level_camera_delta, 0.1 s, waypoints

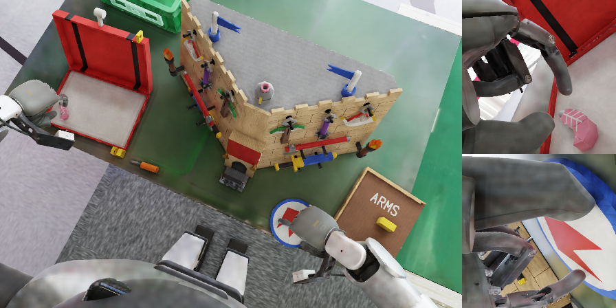R 174 957 14, 20 98 9, -73 9 68, 72, tips 96 76 120, 82 190 113, 44 105 59, 26 112 67, 5 111 69. L -482 927 356, -19 97 17, -68 0 -73, 25, tips 47 -104 136, 37 -154 130, 12 -108 69, -7 -113 76, -29 -111 74. Camera 974, 0 97 24, 100 0 0

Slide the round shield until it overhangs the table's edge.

R504503497500493498504t500501500i500499501r500500500 L500500500500500500504t500499500i500501500
